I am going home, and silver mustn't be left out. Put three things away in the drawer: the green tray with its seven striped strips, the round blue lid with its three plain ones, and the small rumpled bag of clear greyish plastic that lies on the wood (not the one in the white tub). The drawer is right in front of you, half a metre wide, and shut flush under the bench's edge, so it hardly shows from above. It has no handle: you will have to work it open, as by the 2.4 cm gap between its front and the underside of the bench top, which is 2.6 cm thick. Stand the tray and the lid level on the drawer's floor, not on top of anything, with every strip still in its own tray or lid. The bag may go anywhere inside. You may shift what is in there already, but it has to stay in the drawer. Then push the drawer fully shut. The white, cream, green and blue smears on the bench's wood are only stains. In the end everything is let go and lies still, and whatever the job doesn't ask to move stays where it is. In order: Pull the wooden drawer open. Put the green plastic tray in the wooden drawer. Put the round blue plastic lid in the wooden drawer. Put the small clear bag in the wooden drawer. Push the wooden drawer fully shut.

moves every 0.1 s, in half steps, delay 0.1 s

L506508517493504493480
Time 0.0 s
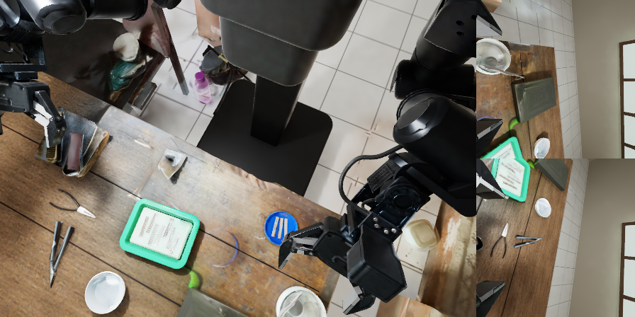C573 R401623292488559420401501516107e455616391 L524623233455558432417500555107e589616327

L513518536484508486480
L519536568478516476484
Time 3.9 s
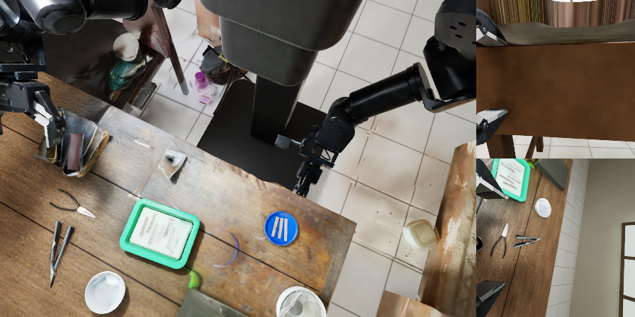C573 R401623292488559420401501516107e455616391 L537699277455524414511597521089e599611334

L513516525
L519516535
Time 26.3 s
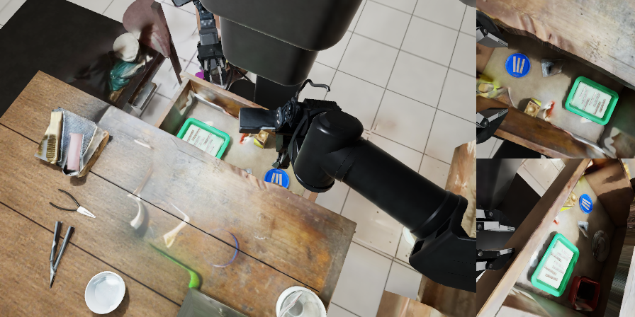C573 R481695373511576436401502485026e447578432 L523671312481598501503499600086e585588258

R433494374495502503500e486520485 Le503506505
R431494371495502503500e491528482
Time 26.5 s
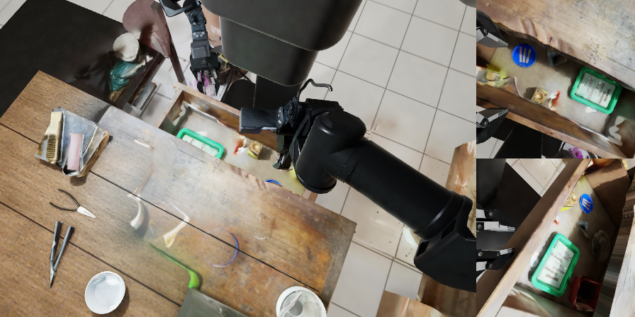C573 R476696363511576436401502485026e444579431 L523671311481598501503500600086e586588258

R431492371495504503500
R432492373493502504500
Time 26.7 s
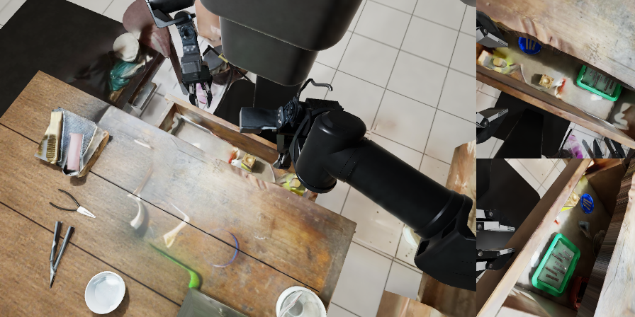C573 R470696352511576436401502485026e443582429 L523671311481598501503500600086e587588258

R439492387492502503500
R445492397494502501500
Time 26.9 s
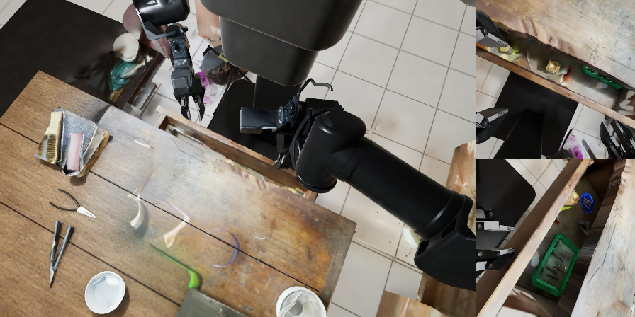C573 R465696342511576436401502486026e442585426 L523670312481598501503500600086e587588258

R456492419
R462492432
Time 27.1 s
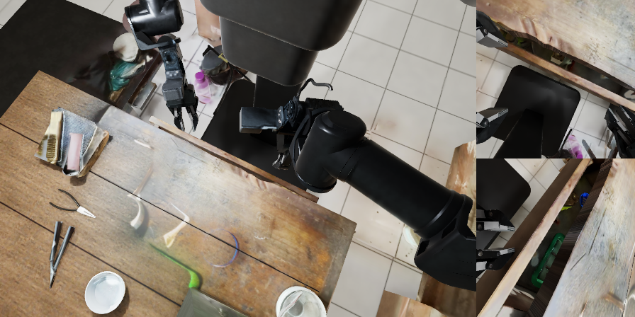C573 R460696334511576435401502486026e440588424 L523670312481598501503500600086e587588258

R474492450
R479494463e508514490
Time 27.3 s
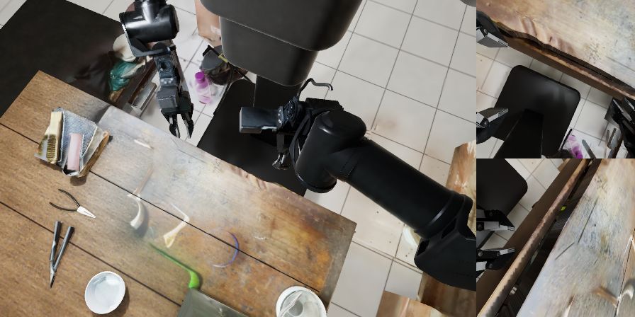C573 R457695328510575435401501486027e440591422 L523670312481598501503500600086e587588258

R488494477e510508496
R488494481
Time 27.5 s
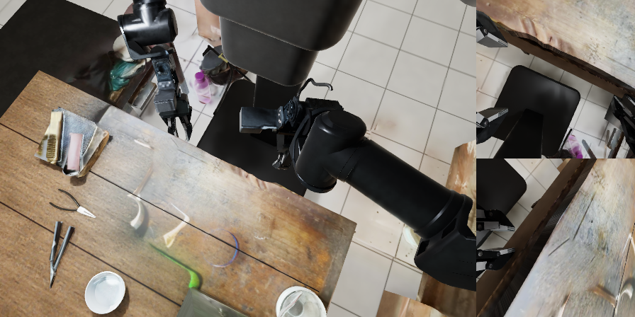C573 R457696328511576435401502486026e440591421 L523670312481598501503500600086e587588258

R487492482
R487492482
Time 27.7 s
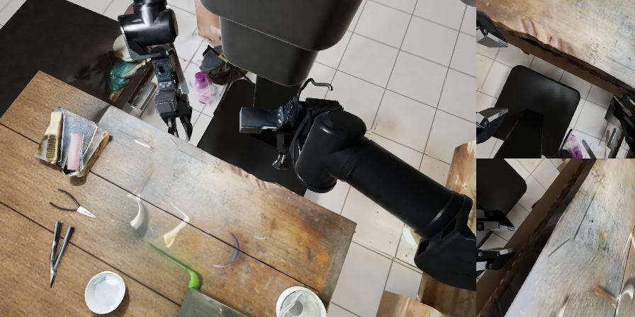C573 R458696328511576436401502486026e441591421 L523670312481598501503500600086e587588258

R487492482495500503500
R487492482
R487492482495502503500
R487492482495502503500
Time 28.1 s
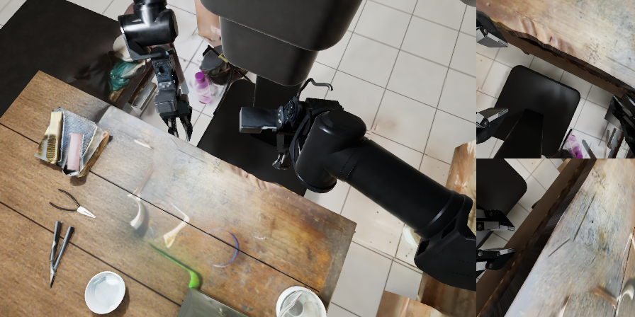C573 R458696328511576436401502485026e441591421 L523670312481598501503500600086e587588258

R500484507495502503500
R511478533495502503500
R522480550
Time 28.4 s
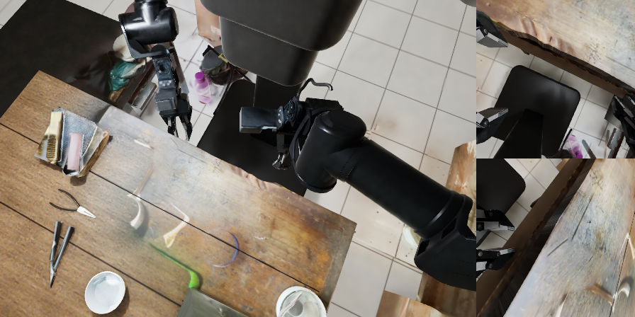C573 R458693329509574433401500486026e441589423 L523670312481598501503500600086e587588258

R527488559
R517492534
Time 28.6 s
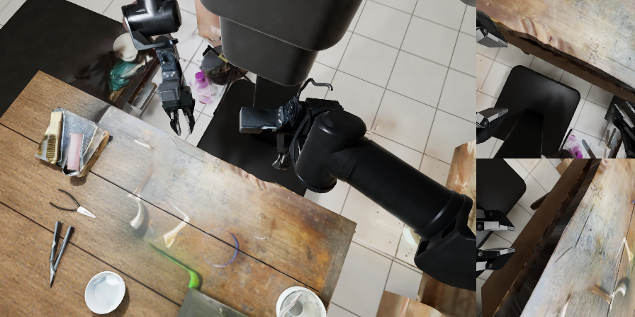C573 R460692333509574433401500486026e441587425 L523670312481598501503500600086e587588258

R506498513
hold
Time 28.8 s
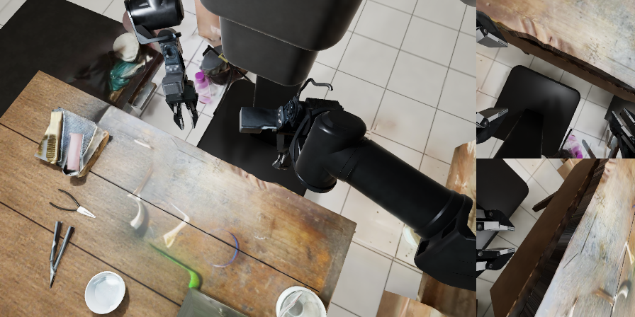C573 R462692337510574434401501486026e441585426 L523670312481598501503500600086e587588258

hold
hold
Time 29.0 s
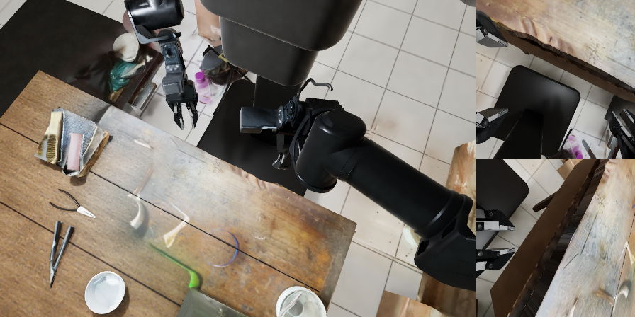C573 R462692337510574434401501486026e441585426 L523670312481598501503500600086e587588258

hold
hold
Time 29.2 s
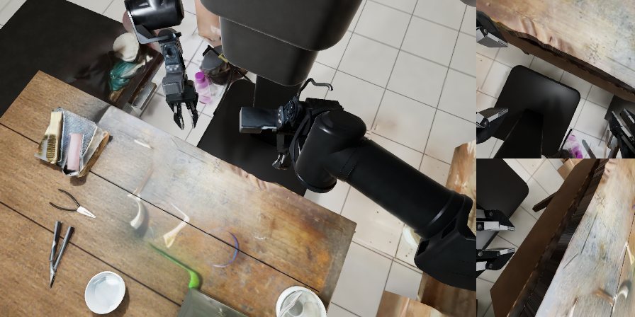C573 R462692337510574434401501486026e441585426 L523670312481598501503500600086e587588258

hold
hold
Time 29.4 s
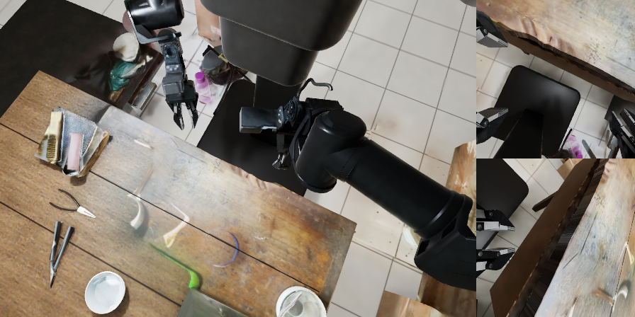C573 R462692337510574434401501486026e441585426 L523670312481598501503500600086e587588258

hold
hold
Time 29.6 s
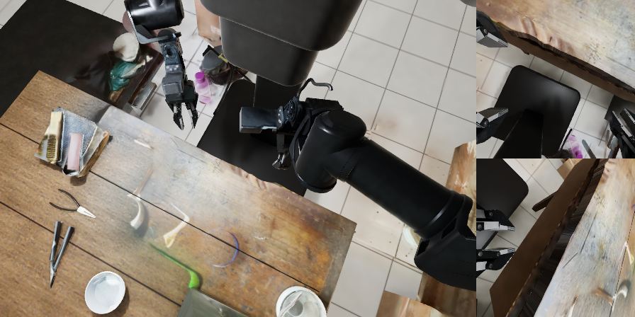C573 R461692336510574434401501486026e441585426 L523670312481598501503500600086e587588258

hold
hold
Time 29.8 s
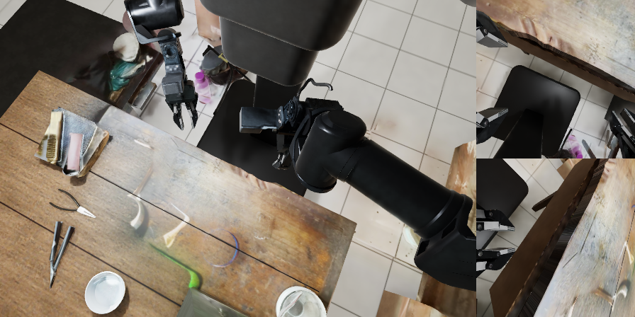C573 R461692336510574434401501486026e441585426 L523670312481598501503500600086e587588258

hold
hold
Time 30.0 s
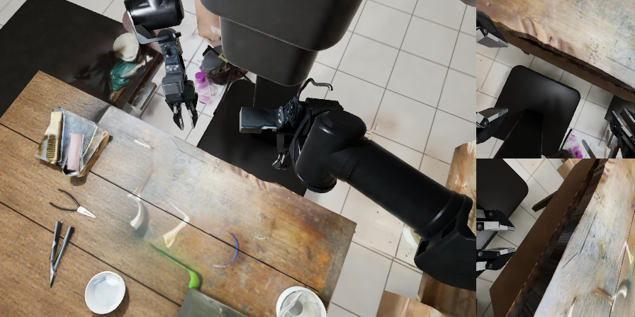C573 R461692336510574434401501486026e441585426 L523670312481598501503500600086e587588258

done
